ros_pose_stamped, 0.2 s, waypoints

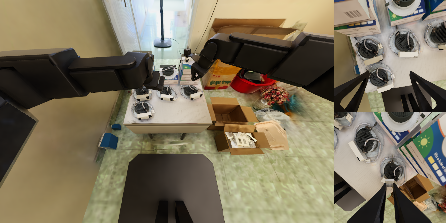R 623 -114 126, 14 18 -97, 78 -63 -1, 14. L 554 108 124, 31 -6 -95, -18 -98 0, 94. Base. Camera 221 27 463, 51 0 -86, 0 -100 0
right_pose: {position: {x: 0.6233, y: -0.1141, z: 0.1261}, orientation: {x: -0.896, y: -0.429, z: -0.103, w: 0.054}}
right_gripper: {position: 0.0145}
left_pose: {position: {x: 0.5536, y: 0.1084, z: 0.1238}, orientation: {x: 0.984, y: -0.088, z: 0.157, w: 0.014}}
left_gripper: {position: 0.0936}
base: {forward: 0.0000, left: 0.0000, turn_left: 0.000}

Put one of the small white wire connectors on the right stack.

right_pose: {position: {x: 0.6492, y: -0.1127, z: 0.1318}, orientation: {x: -0.916, y: -0.384, z: -0.106, w: 0.045}}
right_gripper: {position: 0.0098}
left_pose: {position: {x: 0.5601, y: 0.0806, z: 0.1064}, orientation: {x: 0.982, y: -0.085, z: 0.171, w: 0.015}}
left_gripper: {position: 0.0947}
base: {forward: 0.0000, left: 0.0001, turn_left: -0.001}
